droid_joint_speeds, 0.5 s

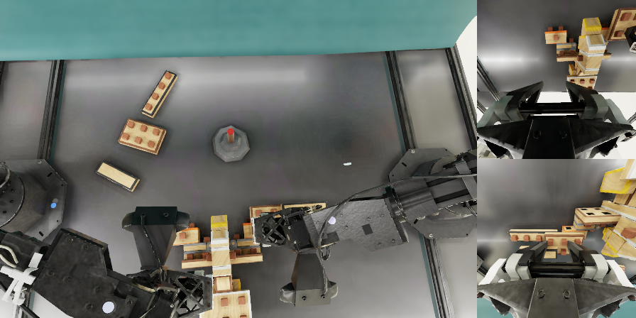R joints 14 7 25 -6 55 -74, -71 -109 65, 8 7 -99, -4 100 7, 45. L joints -25 11 4 -1 77 -115, -172 103 147, 0 3 -100, 1 -100 -3, 55. Camera -120 -7 704, 29 -2 -96, -3 -100 1

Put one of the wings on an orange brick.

[-0.09, 0.06, -0.09, 0.19, 0.12, -0.19, 1.00, 0.00, 0.00, 0.00, 0.00, 0.00, 0.00, 0.09]
